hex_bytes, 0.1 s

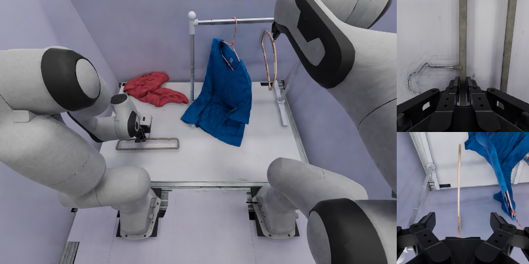R 301 338 560, 4 87 50, -99 -1 10, 83. L -322 830 435, 0 100 -2, 2 -2 -100, 10. Camera 865, -1 87 49, 100 2 0

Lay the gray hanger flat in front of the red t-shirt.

8007FA8038027F88010727FE800804800800800FF6
